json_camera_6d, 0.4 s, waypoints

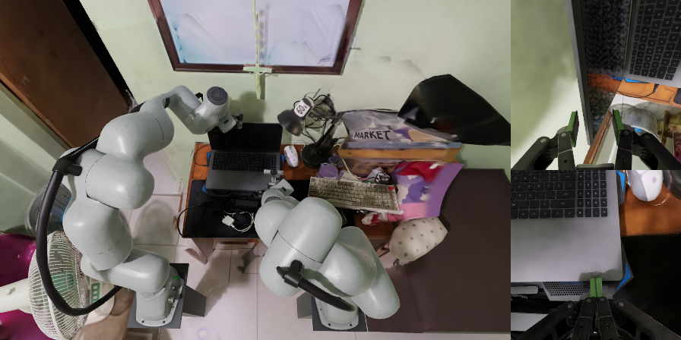R 76 101 1232, 3 -7 100, 100 3 -3, 0. L -183 -206 1199, -17 11 98, -4 99 -12, 50. Camera 1170, -1 -51 -86
{"right": {"position": [0.076, 0.101, 1.232], "rotation": [0.025, -0.997, -0.067, 0.999, 0.027, -0.031], "gripper": 0.000}, "left": {"position": [-0.183, -0.206, 1.199], "rotation": [0.985, 0.062, 0.160, -0.043, 0.992, -0.115], "gripper": 0.050}}

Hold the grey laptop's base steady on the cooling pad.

{"right": {"position": [0.077, 0.099, 1.241], "rotation": [0.036, -0.996, -0.082, 0.999, 0.039, -0.030], "gripper": 0.000}, "left": {"position": [-0.180, -0.206, 1.208], "rotation": [0.989, 0.054, 0.139, -0.039, 0.994, -0.104], "gripper": 0.050}}
